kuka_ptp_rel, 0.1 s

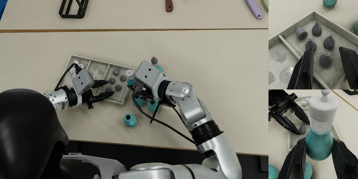R joints -23 -47 12 -18 35 27 43, 284 -71 87, 41 84 -36, 90 -44 -1, 29. L joints -28 35 -23 -18 -19 37 -32, 290 20 33, 43 -75 -50, -87 -50 0, 33. Camera -8 -203 742, 37 18 -91, 4 -98 -18

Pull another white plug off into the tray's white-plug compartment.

R: GRIP(0.0)
L: PTP_REL {A1 -0.88, A2 0.68, A3 1.47, A4 -3.67, A5 -1.96, A6 3.93, A7 -0.09}
L: GRIP(33.0)
